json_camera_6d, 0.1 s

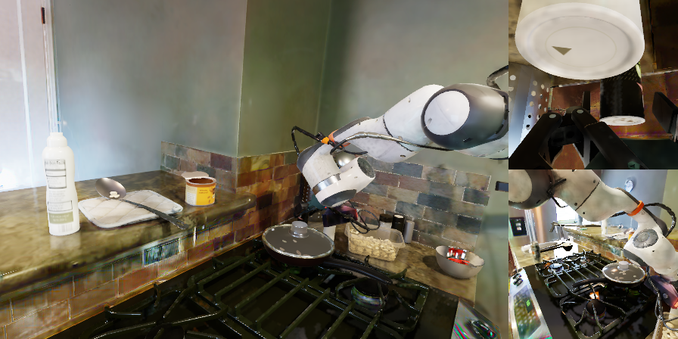R 180 165 1078, -39 51 77, -88 5 -48, 63. Camera 447, 8 -98 -21
{"arm": {"position": [0.180, 0.165, 1.078], "rotation": [0.280, 0.860, -0.427, -0.876, 0.047, -0.480], "gripper": 0.063}}

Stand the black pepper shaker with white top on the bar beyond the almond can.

{"arm": {"position": [0.178, 0.168, 1.082], "rotation": [0.273, 0.862, -0.427, -0.877, 0.041, -0.478], "gripper": 0.062}}
